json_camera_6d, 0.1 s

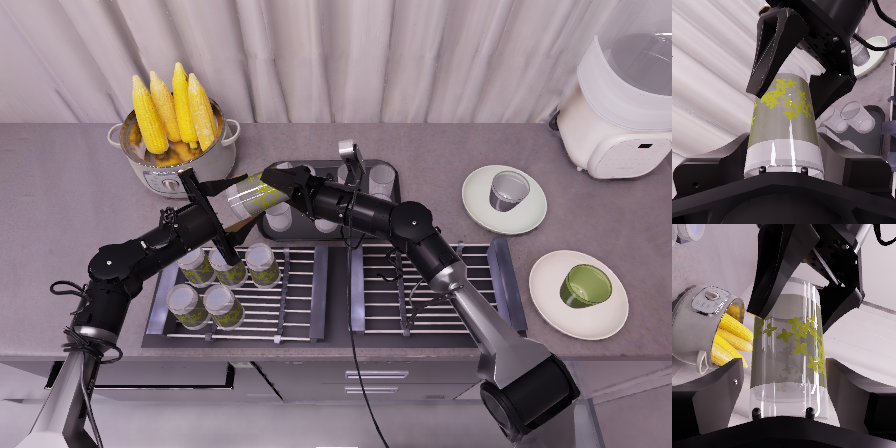R -93 -62 675, -90 -30 31, -22 -29 -93, 68. L -142 -44 677, 71 -50 49, 37 86 34, 60. Camera 859, -1 -51 -86
{"right": {"position": [-0.093, -0.062, 0.675], "rotation": [-0.367, 0.909, -0.196, -0.220, -0.290, -0.931], "gripper": 0.068}, "left": {"position": [-0.142, -0.044, 0.677], "rotation": [0.596, 0.066, -0.800, 0.366, 0.864, 0.344], "gripper": 0.060}}

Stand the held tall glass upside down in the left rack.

{"right": {"position": [-0.092, -0.062, 0.671], "rotation": [-0.368, 0.909, -0.195, -0.219, -0.289, -0.932], "gripper": 0.041}, "left": {"position": [-0.142, -0.044, 0.676], "rotation": [0.597, 0.069, -0.799, 0.365, 0.864, 0.347], "gripper": 0.046}}
